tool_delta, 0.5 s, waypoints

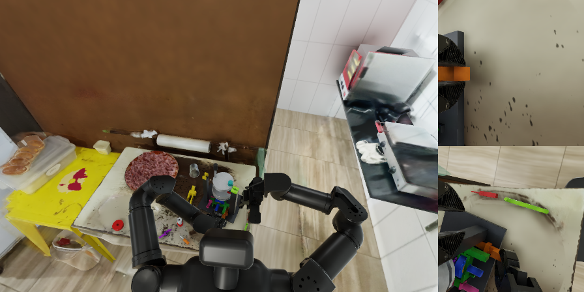R 150 1002 508, -11 98 18, -99 -12 4, 25. L 34 1170 505, 21 87 45, -91 0 42, 18. Camera 1207, 1 73 68, 100 -2 0

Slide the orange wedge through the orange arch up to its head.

R500500500 L491501503500499500482
